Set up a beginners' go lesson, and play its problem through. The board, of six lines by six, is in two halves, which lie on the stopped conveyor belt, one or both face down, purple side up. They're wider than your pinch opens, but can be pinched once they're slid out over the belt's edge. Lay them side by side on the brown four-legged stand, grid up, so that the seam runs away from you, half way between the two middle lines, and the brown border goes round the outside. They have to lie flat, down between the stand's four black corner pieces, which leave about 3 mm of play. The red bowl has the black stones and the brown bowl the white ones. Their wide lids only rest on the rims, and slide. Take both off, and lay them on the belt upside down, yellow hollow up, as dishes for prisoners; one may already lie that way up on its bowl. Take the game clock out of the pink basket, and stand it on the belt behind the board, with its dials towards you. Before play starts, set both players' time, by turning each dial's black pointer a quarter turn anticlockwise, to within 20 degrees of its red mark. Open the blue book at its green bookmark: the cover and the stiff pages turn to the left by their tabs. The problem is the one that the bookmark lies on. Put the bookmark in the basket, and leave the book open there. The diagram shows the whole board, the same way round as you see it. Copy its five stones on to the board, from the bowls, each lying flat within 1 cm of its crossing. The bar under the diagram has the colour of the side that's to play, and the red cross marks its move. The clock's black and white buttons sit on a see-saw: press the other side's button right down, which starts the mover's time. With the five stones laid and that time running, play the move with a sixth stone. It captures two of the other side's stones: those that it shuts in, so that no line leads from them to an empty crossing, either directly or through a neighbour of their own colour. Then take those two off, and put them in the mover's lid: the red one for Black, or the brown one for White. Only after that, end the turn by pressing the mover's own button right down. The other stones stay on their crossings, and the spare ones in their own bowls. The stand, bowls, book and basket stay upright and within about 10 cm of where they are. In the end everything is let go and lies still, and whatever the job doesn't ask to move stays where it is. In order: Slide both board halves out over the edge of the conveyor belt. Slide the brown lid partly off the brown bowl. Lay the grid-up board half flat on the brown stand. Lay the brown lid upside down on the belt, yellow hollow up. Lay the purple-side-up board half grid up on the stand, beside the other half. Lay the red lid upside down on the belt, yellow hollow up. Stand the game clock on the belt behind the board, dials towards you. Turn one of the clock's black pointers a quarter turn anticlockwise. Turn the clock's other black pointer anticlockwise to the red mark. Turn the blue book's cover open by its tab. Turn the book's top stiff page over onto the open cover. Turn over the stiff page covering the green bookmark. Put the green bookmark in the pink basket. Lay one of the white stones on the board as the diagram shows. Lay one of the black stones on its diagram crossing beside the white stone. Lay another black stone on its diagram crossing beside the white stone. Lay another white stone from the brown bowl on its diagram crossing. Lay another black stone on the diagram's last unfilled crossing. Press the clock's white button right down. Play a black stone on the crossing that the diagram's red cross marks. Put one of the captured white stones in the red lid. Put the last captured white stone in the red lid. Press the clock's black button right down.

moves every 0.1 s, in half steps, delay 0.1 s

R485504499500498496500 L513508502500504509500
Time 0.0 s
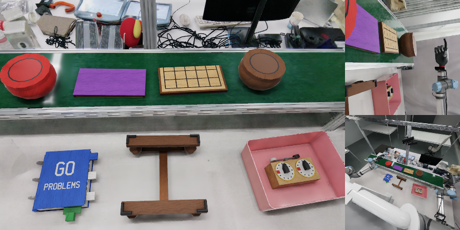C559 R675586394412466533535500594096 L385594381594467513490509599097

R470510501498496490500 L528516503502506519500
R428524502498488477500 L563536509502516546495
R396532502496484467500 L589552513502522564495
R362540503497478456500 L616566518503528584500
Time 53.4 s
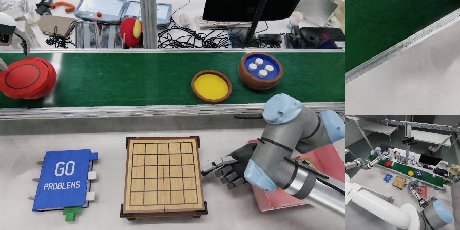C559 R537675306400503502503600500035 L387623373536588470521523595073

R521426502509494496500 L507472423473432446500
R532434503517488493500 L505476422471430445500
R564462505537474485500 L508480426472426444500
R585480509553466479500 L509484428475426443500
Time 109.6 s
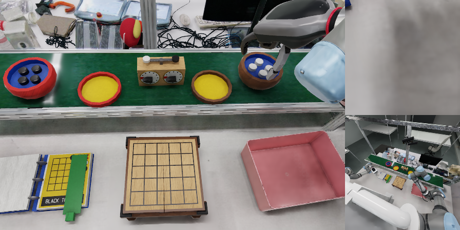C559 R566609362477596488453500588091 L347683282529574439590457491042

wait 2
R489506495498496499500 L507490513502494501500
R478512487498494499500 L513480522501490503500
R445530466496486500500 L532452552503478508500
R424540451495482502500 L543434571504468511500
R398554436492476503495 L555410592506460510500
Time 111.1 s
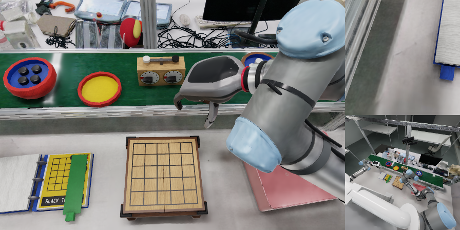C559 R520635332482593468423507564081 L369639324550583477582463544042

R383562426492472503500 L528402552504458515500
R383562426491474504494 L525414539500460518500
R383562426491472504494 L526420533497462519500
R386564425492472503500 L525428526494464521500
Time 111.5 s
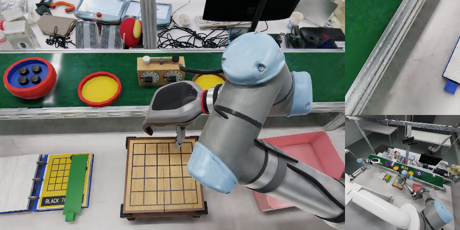C559 R499647319487591460413509549073 L374622333546588491570470564042

R383562426492472503500 L523430521494466521500
R384564424492474503494 L522432518493466523500
R384564424490474502494 L523434516492466525500
R384564424490472502500 L527436513488464528500
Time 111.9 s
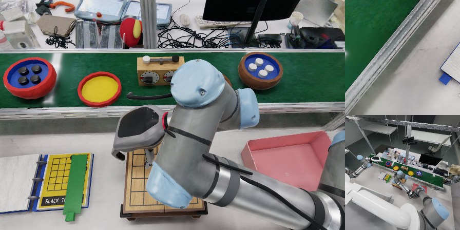C559 R478659305493588454406509533065 L378610337534594496557483580042

R383562426492472503500 L529436510487464530500
R383562426492472503494 L525446508490470524500
R384562424492472503494 L519458507492476521500
R384562424492472503500 L509480504496486509500
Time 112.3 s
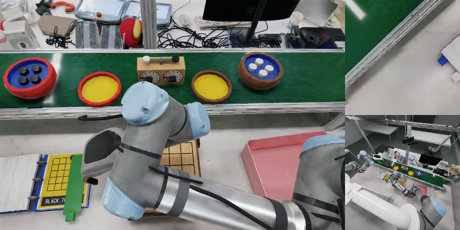C559 R457671292500585448402510515058 L382599339519598495541497591042

R384560424491472504500 L505490503498494504500
R391554432492476503495
R402550437492478503495
R431536454495484502500
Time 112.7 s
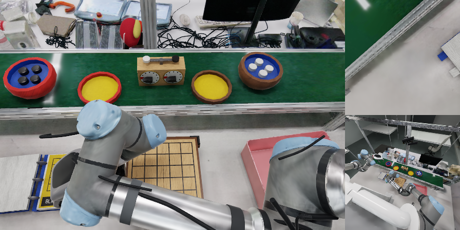C559 R437682279508583444400508498051 L383597340517598494537500593042

R453524468496488503500
R478508487
R487502494
R496498498
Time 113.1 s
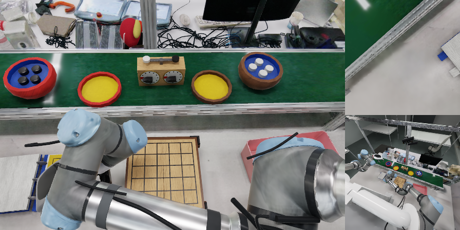C559 R430686274511581443401507492049 L383597339517598494537500593042

hold
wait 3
R498510499
R498522499
R500534500
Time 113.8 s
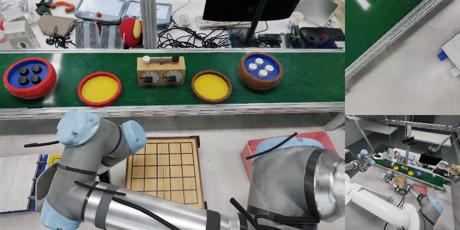C559 R429686274511582443401507491049 L383597339516598494537500593042

R502538501
R502534501
R502530501
R502524501
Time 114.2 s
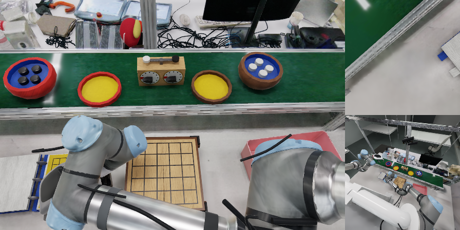C559 R429693273510582443401507491049 L383597339516598494537500593042

R502522501
R500514500500500500488
R499508497500500500488
R499502497500500500467
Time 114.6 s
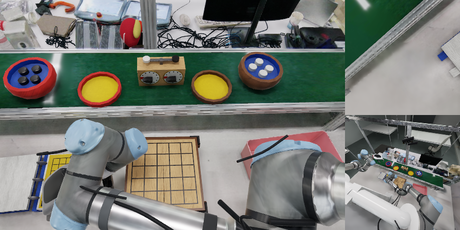C559 R429696273511581443401507491037 L383597339516598494537500593042

R501502498501500498470
R500500500501500498485
R500502500500500500485
R502502501500502500485
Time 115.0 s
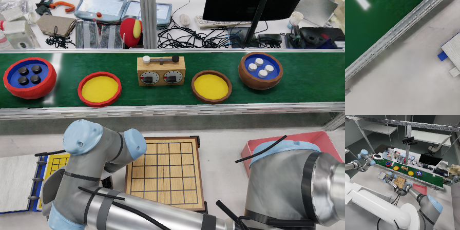C559 R429696273511582443401507491023 L383597339516598494537500593043

hold
R504504502
hold
hold
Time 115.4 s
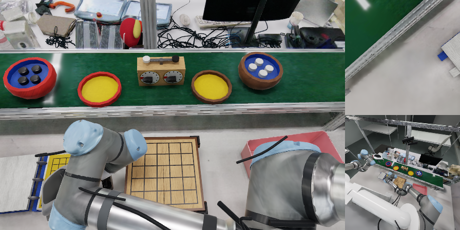C559 R429696273511582443401507492023 L383597339516598494537500593043

hold
hold
R500484500
R500468500
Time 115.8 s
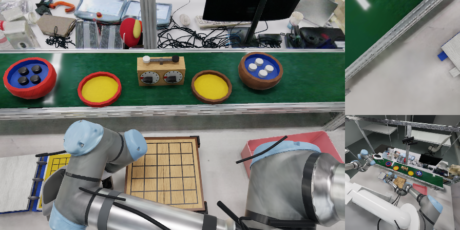C559 R429696273511582443401507492023 L383597339516598494537500593043

R510436503499502502490
R520420510500504504490
R554418518502510510490
R579430521502516514490
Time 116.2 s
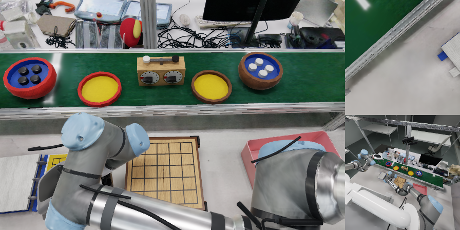C559 R431685273508582443400505493023 L383597339516598494537500593043

R613436530502522519490
R623436532503526521490
R637436535503528521490
R641438535502530519490
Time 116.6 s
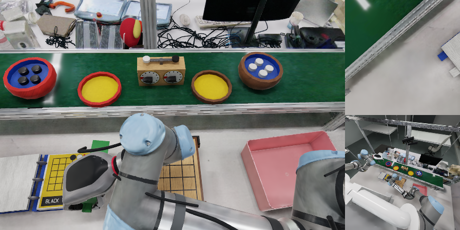C559 R450673277491582444400493506023 L383597339516598494537500593043

R648442536497532514490
R648446536496534512490
R649452537494536508490
R649456537493538505490
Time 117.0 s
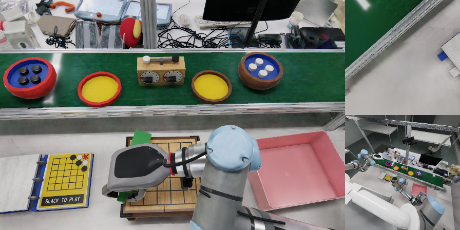C559 R476663283472580447405485526023 L383597339516598494537500593043

R651464538489538504490
R652468536490540502490
R654476537489540499490
R655480535490542497490
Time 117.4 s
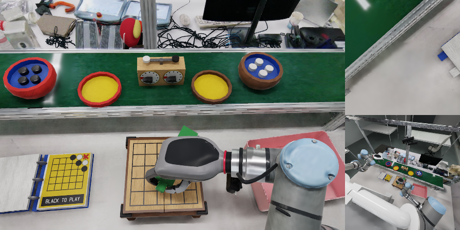C559 R504657289458576451414485549023 L383597339516598494537500593043

R657490536488540496490
R656492538488542496490
R656502538489542495490
R655506535490542493490
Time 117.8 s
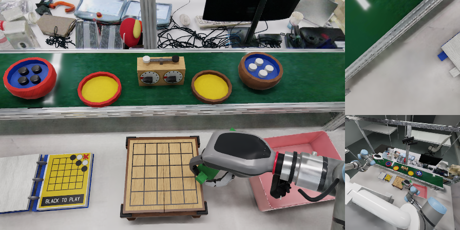C559 R532655295448574457430491571023 L383597339516598494537500593043

R653516534492542489490
R652520531492542489490
R651528533493542487490
R651532533493540487490
